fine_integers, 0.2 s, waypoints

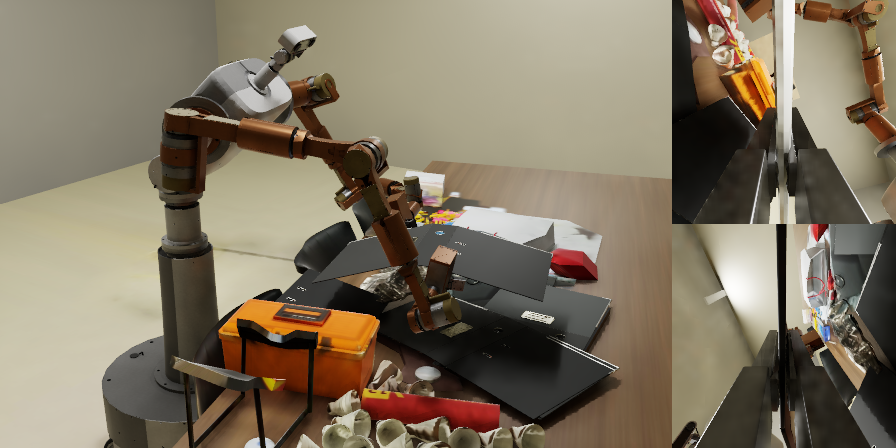R 816 -199 243, 5 100 0, -18 1 -98, 2. L 625 58 207, -3 -100 0, -35 1 94, 2. Base. Camera 1024 -1719 902, -28 90 -34, 95 30 0
81559,-19935,24328,-15591,1834,1020,194,62518,5837,20707,15444,-3087,2566,200,0,0,0

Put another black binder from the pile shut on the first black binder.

81462,-19892,25036,-15711,689,-142,0,62251,5860,21096,15454,-2733,2208,0,-3,0,5
